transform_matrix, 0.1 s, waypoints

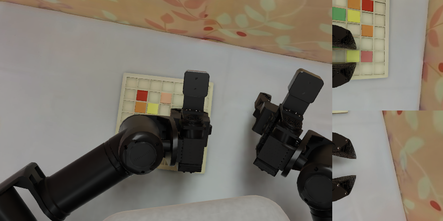R 401 -191 67, 52 -16 -84, -31 -95 -1, 33. L 358 0 17, 42 1 -91, 3 -100 0, 26. Camera 169 27 1013, 18 3 -98, 14 -99 0
right matrix: 0.797 -0.308 0.519 0.401 -0.261 -0.951 -0.163 -0.191 0.544 -0.006 -0.839 0.067; gripper: 0.033
left matrix: 0.907 0.025 0.420 0.358 0.024 -1.000 0.009 0.000 0.420 0.002 -0.907 0.017; gripper: 0.026

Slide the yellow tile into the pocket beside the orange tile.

right matrix: 0.799 -0.306 0.518 0.401 -0.260 -0.952 -0.162 -0.191 0.543 -0.006 -0.840 0.067; gripper: 0.034
left matrix: 0.907 0.014 0.420 0.358 0.012 -1.000 0.007 -0.001 0.420 -0.002 -0.907 0.017; gripper: 0.021
